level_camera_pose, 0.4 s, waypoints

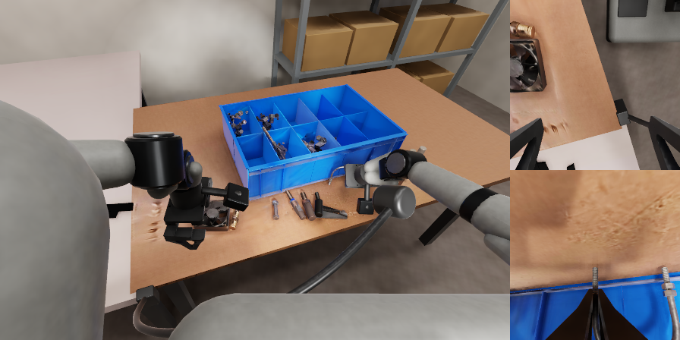R 316 596 540, 2 83 56, -100 0 3, 5. L -117 450 279, 1 100 -3, 1 -3 -100, 89. Base. Camera 634, 1 72 70, 100 -1 0
R579649385502583556400500503005 L471612320501600497501497400089 B500500500

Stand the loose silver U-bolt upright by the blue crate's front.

R579648385501583556400500502000 L471612320501600497501497400090
